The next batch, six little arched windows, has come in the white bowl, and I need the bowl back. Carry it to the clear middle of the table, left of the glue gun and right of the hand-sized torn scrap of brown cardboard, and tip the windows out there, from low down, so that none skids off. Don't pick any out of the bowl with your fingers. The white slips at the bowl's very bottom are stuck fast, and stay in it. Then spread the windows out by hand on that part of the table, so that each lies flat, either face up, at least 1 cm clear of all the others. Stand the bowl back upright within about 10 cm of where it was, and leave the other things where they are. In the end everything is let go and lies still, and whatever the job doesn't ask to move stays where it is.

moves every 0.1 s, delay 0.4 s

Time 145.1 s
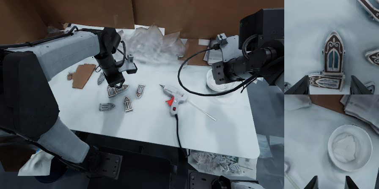C563 R561596319512587548598482509032 L465625330501600504542503409048

L495513492496501501500
L497507496
L499503498
hold
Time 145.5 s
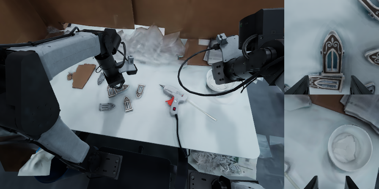C563 R561596319512587548598482509032 L464628329500600501541501409048

hold
hold
hold
hold
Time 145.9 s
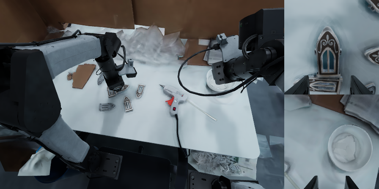C563 R561596319512587548598482509032 L464630328499600499541499409048

L500503501
L499507502
L499511501
L499513500
L499509499
L499508499
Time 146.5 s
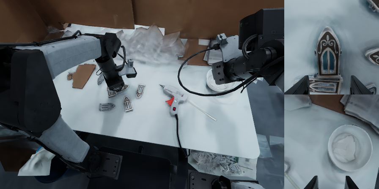C563 R561596319512587548598482509032 L463630329499600500541500409048

L499507500
L500509500
L500507499
L500507499
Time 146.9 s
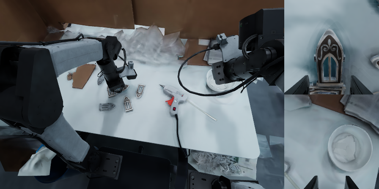C563 R561596319512587548598482509032 L463634329499600499541500409048

L500507500
L500505500
L500503499
hold
